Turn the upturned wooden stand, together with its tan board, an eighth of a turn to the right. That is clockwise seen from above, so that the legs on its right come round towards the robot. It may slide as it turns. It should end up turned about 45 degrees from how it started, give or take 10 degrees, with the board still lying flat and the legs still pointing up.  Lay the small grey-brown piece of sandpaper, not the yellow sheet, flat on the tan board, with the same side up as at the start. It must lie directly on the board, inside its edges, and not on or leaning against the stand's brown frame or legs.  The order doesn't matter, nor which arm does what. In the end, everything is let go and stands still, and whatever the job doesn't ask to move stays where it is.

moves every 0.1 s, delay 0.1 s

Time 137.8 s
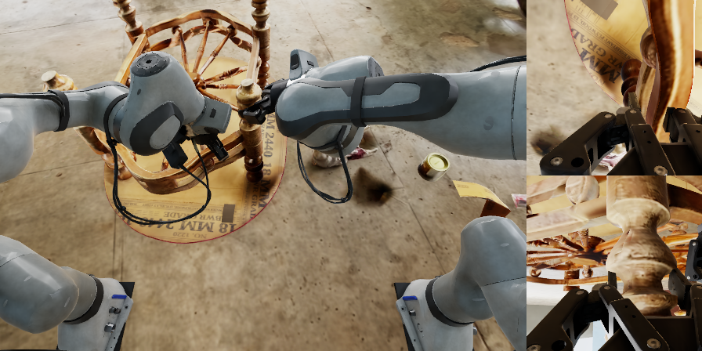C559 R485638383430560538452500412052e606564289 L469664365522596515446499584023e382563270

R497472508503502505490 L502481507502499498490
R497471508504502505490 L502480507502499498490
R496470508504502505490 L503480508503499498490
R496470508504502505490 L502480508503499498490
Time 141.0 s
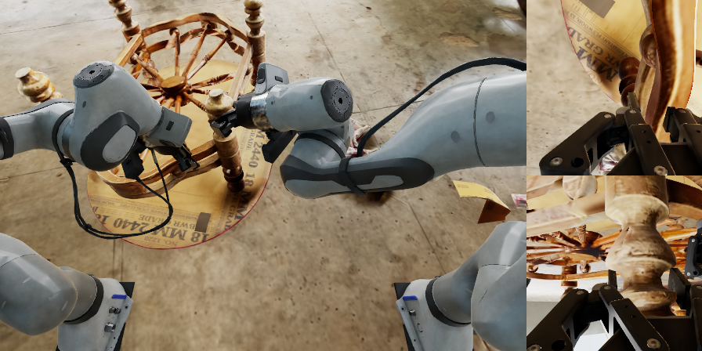C559 R468635372433559545444499417052e599565289 L450662355524596514455498589023e368567252

R486479494503504503490 L493486499
R487480495503503503490 L494486499502502498490
R488479496502502503490 L495484500502502498490
R487478496502502503490 L495483500502502498490
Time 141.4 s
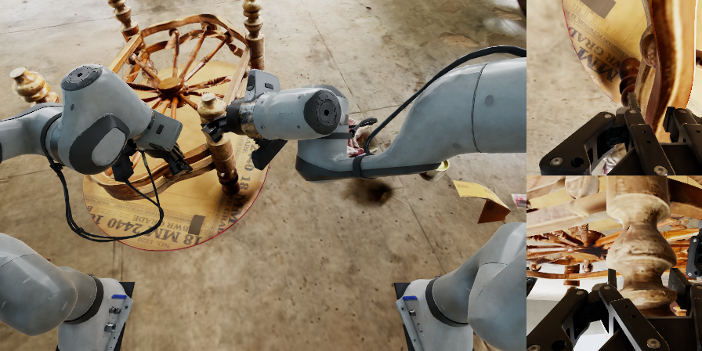C559 R464635370435558549440500420052e597566290 L445662353524596513457498590023e366568249

R487479495502502503490 L494484500
R487479495502502503490 L494485499502501498490
R487479496502502503490 L495484500502501498490
R487478496502502503490 L494483500502502498490
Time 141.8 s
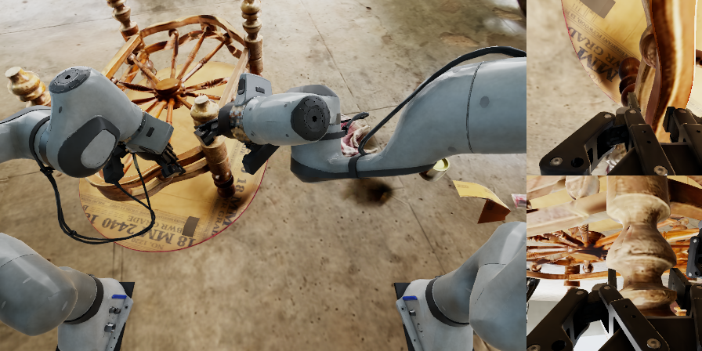C559 R460635368437559550438500421052e596566291 L441663352524596513459498591023e363570245

R487479496502502503490 L494483500
R487479496502502503490 L494483500
R487479496502502503490 L494484500501502498490
R487479496502502503490 L494484500
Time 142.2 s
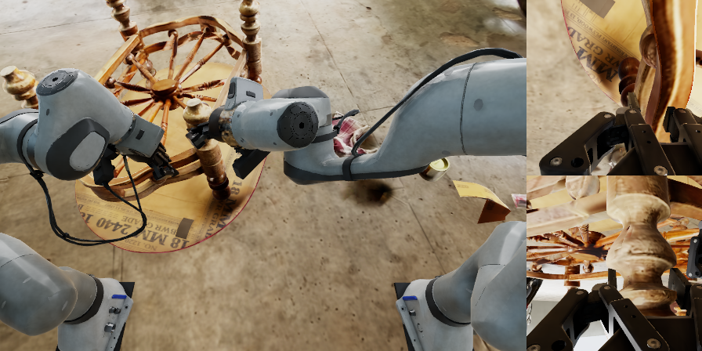C559 R456635366438559552436500423052e593567291 L437663350525596512462498592023e360572242

R487479496502502503490 L494483500502502498490
R488479496502502503490 L494484500502502498490
R487479496502502503490 L494484500
R500500500500500500490 L500500500500500500490
